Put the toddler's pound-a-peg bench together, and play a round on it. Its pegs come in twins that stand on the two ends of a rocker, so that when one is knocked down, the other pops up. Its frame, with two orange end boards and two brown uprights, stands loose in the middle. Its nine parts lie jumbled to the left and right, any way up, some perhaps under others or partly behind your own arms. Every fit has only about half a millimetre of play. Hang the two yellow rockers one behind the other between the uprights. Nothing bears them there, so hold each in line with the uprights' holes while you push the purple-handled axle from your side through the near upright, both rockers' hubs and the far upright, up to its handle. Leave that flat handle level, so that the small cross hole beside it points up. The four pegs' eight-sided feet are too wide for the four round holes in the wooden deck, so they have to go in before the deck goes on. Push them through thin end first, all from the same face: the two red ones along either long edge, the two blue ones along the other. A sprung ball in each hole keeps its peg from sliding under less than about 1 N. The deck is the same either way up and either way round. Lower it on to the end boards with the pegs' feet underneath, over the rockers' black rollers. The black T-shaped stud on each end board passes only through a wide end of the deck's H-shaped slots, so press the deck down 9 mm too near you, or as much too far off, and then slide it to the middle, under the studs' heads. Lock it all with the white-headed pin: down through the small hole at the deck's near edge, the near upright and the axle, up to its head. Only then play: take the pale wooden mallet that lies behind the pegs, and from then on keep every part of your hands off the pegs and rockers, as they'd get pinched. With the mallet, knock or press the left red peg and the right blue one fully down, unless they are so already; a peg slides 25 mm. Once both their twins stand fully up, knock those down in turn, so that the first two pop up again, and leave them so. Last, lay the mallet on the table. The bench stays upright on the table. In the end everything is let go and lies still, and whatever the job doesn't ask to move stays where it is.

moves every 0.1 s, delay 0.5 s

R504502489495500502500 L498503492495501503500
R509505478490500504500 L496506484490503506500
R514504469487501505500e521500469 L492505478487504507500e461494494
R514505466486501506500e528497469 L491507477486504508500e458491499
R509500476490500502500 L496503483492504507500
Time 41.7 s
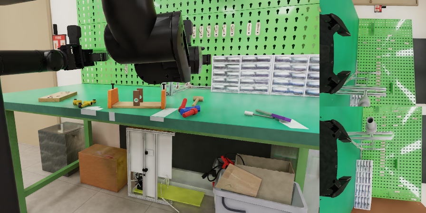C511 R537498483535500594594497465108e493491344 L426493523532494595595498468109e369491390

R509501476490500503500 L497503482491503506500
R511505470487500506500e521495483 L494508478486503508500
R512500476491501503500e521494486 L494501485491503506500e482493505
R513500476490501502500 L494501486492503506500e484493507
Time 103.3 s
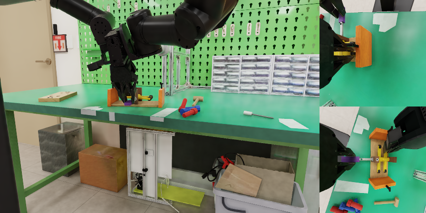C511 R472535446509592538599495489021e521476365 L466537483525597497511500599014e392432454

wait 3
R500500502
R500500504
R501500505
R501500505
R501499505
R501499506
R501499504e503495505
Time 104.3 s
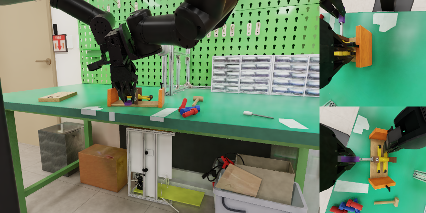C511 R472535446509592538599495489021e521476365 L466537483525597497511500599014e392432454

R500499502e504496503
hold
hold
hold
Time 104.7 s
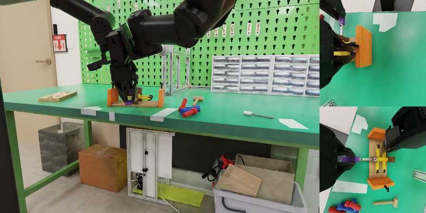C511 R472535448508592538599495489021e521475366 L466537483525597497511500599014e392432454

R501499507
R502499513500500501490
R502499515
R502499514
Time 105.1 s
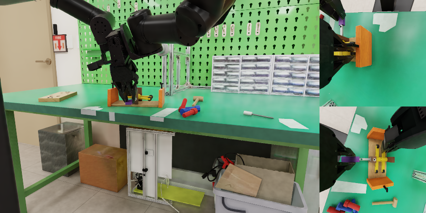C511 R472535448509592538599495489022e522474368 L466537483525597497511500599014e392432454

R502499512
R502499511
R502499510
R502499510
R501499508e501493508
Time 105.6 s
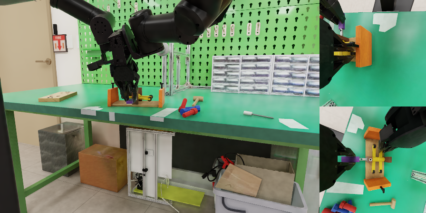C511 R473535453508592538599496489022e521473371 L466537483525597497511500599014e392432454

R501499508e502493509
R502499509
R501499508
R501498505
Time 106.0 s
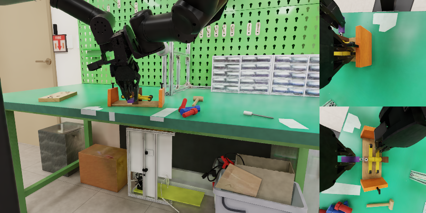C511 R473535456507592538599496489022e520471374 L466537483525597497511500599014e392432454

R500499502
R500499502
R500499502
R500499502
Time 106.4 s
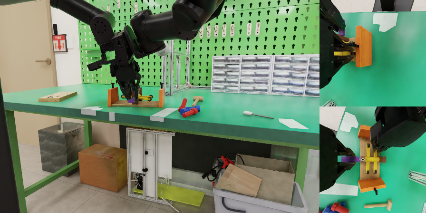C511 R474535459508592538599496489022e520470376 L466537483525597497511500599014e392432454

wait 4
R500499501500500500514 L500500500500500500514
R500499501500500500514 L500500500500500500507
R500499500500500500512 L500500500500500500505
R500503496
R499503496
R499503497
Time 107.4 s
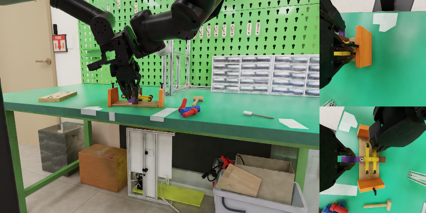C511 R474535459508592538599496489022e520469376 L466537483525597497511500599015e392432454

R500502498
hold
hold
R500485496 L498482501
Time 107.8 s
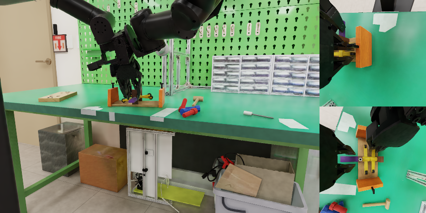C511 R474534460508592539599496489034e520469377 L466537483525597497511500599021e392432454

R499470493 L495465501
R509473492505501498506 L490459506500497500540
R520485490509502495506 L486463509501494499540
R524494485508503494500 L485468511501493499540
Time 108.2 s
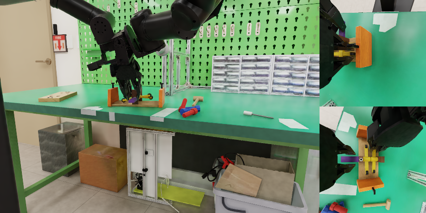C511 R474535460508592538599496489034e521469376 L466537483525597497511500599021e391430454

R525499483509503493500 L479479513500489500540
R530503483510504492500e520501469 L473490516501485500540
R523506483507503494500e516500475 L476496512501488500534
R523506484508503493500 L476497511500488500520
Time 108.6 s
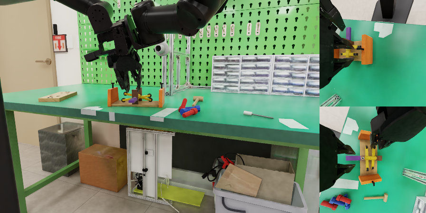C511 R477526456512589543599493488038e525469372 L461524483524597497507501600050e386425456

R527505483510503492500 L473498512499486500509
R522507483507502494500 L476498512500488500500
R522507483507503494500 L476499512500488500500
R527505483510504493500 L472499513500485499500
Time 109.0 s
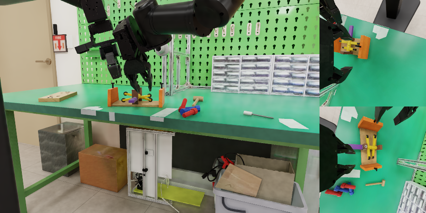C511 R488526450523582553597484481039e531470361 L452519489524597502490500599100e377421457

R522507483507502494500 L475499512500487500500
R522507482507502494500 L474499512500487500500
R527505483510504492500 L471499514500485500500
R522508483506503494500e500502475 L474500512500488500500
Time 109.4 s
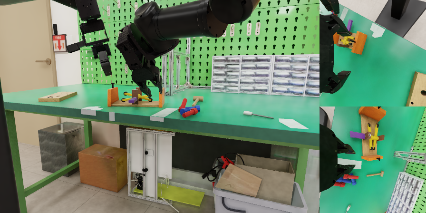C511 R498527446534570563594477474039e536470350 L442518493523597506472501596108e370422456

R516508486504502496500e498503479 L475500512500487500500e485508495
R517504489506502496500 L471499514500484500500e483508494
R513504491504502497500 L476500512499487500500
R506504494 L476500512499488500500
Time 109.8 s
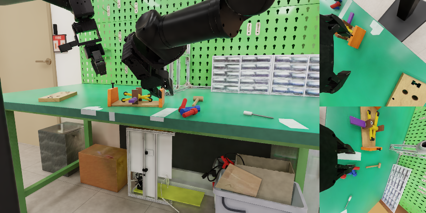C511 R509528440544556570590471466039e538469341 L431518498522597511453500588108e363423455

L471499514500485500500
L474500513501487500500
L475500512500487500500
L471500513500485500500
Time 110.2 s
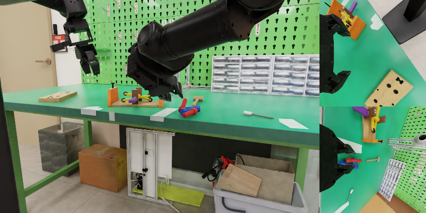C511 R515530435549549572587469463039e539470334 L421518502519597514438501578108e356425453

L474500513500488500500
L475502512500488500500
Re496504495 L471502514500484500500
Re496504495 L474503512500487500500
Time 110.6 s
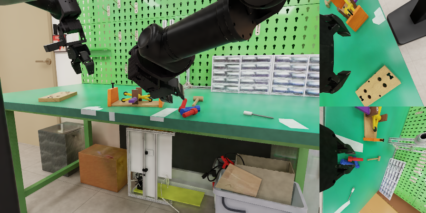C511 R515530435549549572587469462039e539470333 L412518506516597517425501566108e352425451

L475506512500488500500
R498499501 L472510513500485500500
L473509512500487501500
L474513511500488501500
